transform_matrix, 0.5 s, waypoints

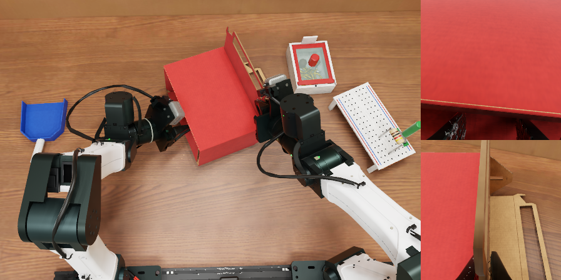R 372 -87 175, 77 33 -55, 36 -93 -6, 2. L 374 84 88, 38 -84 -39, -91 -41 0, 39. Camera 29 36 910, 33 -1 -94, -3 -100 0
right matrix: 0.530 0.359 0.768 0.372 0.154 -0.932 0.329 -0.087 0.834 -0.057 -0.549 0.175; gripper: 0.002
left matrix: 0.161 -0.913 0.376 0.374 -0.357 -0.409 -0.840 0.084 0.920 0.001 -0.392 0.088; gripper: 0.039

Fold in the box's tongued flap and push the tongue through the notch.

right matrix: 0.538 0.397 0.744 0.368 0.176 -0.916 0.362 -0.079 0.824 -0.064 -0.562 0.171; gripper: 0.000
left matrix: 0.165 -0.916 0.365 0.374 -0.353 -0.400 -0.846 0.079 0.921 0.011 -0.389 0.086; gripper: 0.040
